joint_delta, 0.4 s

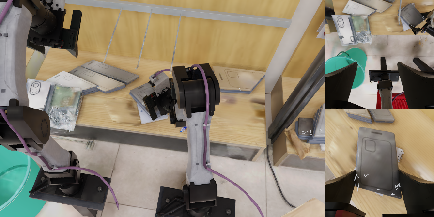R joints 17 128 41 52 -30 -19, 383 6 67, 54 69 -49, 79 -62 0, 87. L joints 12 85 110 -88 4 9, 269 236 439, 45 2 -89, 3 -100 0, 87. Camera -210 -123 1012, 51 9 -85, 17 -99 0

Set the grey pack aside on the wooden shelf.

R514533516532512511460
